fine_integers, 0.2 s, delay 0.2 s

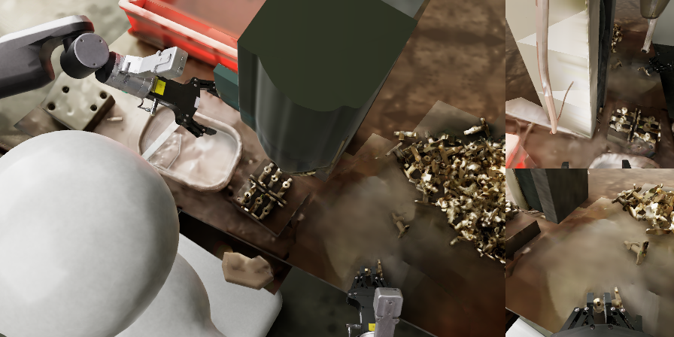R 277 -326 31, 77 43 -48, 49 -87 0, 13. L 362 83 150, 29 -77 -57, -94 -35 -1, 68. Camera 84 -183 1167, 21 14 -97, 54 -84 0
27750,-32609,3056,-24141,-6362,-14411,1295,36175,8338,14962,19632,-13706,10351,6827

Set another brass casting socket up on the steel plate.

29440,-26295,5730,-22664,-9048,-13137,0,36180,8342,14963,19633,-13706,10351,6857
